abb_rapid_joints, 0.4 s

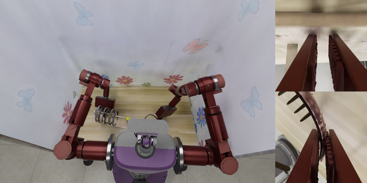R joints 37 109 87 94 -128 -61 122, 285 -120 94, -40 45 -80, 37 -72 -59, 5. L joints 165 -103 -67 -71 -18 -79 -158, 327 334 30, -72 10 -69, -15 -99 1, 9. Camera -93 37 1231, 49 1 -87, 5 -100 1
T_ROB_R: MoveAbsJ [36.7,108.8,86.8,94.2,-127.8,-60.8,121.7], vmax, fine, tool0;
T_ROB_R: g_MoveTo 4.7;
T_ROB_L: MoveAbsJ [165.1,-102.9,-66.8,-70.5,-17.8,-79.4,-158.1], vmax, fine, tool0;
T_ROB_L: g_MoveTo 9.4;

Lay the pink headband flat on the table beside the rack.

T_ROB_R: MoveAbsJ [36.0,110.0,81.6,96.3,-139.0,-55.2,140.0], vmax, fine, tool0;
T_ROB_R: g_MoveTo 0.0;
T_ROB_L: MoveAbsJ [165.2,-103.0,-66.9,-70.6,-17.8,-78.7,-158.1], vmax, fine, tool0;
T_ROB_L: g_MoveTo 8.3;
